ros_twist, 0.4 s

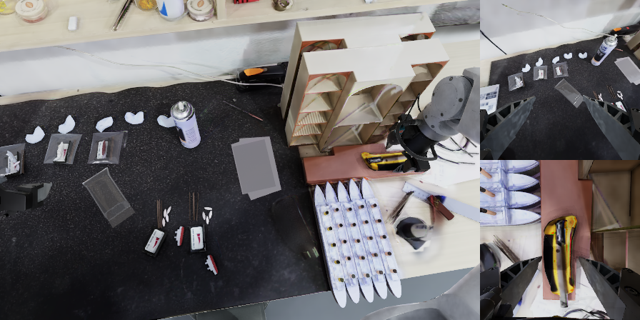R 379 -473 46, 1 14 -99, 100 -7 0, 63. L 353 305 236, 54 -12 -83, -26 -96 -3, 83. Camera 97 -43 769, 42 -6 -90, -15 -99 0

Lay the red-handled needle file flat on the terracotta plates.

right_twist: {linear: {x: -0.005, y: 0.005, z: 0.016}, angular: {x: 0.00, y: 0.02, z: 0.00}}
right_gripper: {position: 0.064}
left_twist: {linear: {x: 0.000, y: 0.000, z: 0.000}, angular: {x: 0.00, y: 0.00, z: 0.00}}
left_gripper: {position: 0.083}
